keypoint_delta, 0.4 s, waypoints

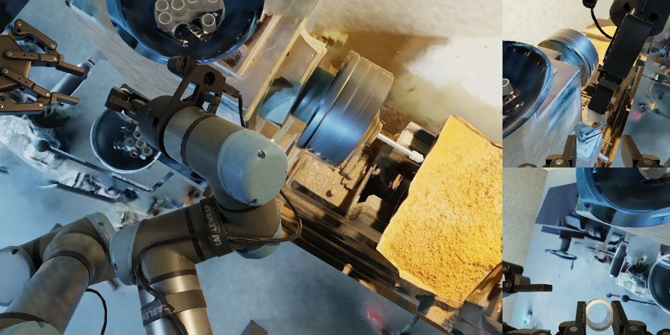R -202 591 219, -67 55 49, 61 79 -6, 25. L -273 567 229, 79 60 -8, -10 0 -99, 43. Camera 1876, 0 98 18, 100 0 0

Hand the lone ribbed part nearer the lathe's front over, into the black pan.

R501499500514520499484481502 L549538495500499496501499505
